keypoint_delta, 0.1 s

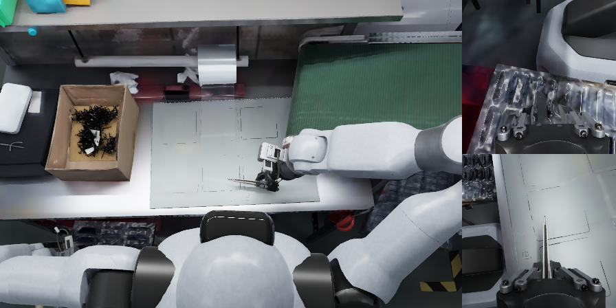R 87 1067 314, -34 94 5, 14 0 99, 14. L -410 1400 128, 50 86 8, 16 0 -99, 42. Camera 1116, 1 94 35, 100 -1 0

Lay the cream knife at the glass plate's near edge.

R525514484501501515498501488 L500500500501500495499500504
